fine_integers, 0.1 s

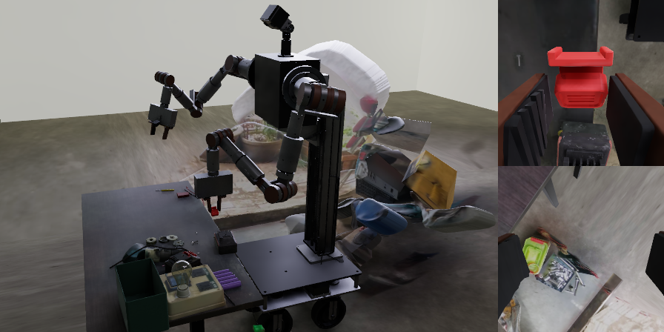R 572 -443 229, 25 2 -97, 62 -77 15, 72. L 473 233 100, 0 -2 -100, -100 -1 0, 30. Base. Camera 898 1812 873, -32 -88 -34, -94 34 0
57222,-44255,22857,28657,10399,3774,7196,47260,23311,10024,22165,-22050,185,3043,0,0,0

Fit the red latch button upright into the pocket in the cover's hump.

57224,-44252,22859,28656,10397,3787,7196,47850,29005,9684,21599,-22367,104,2656,0,0,0
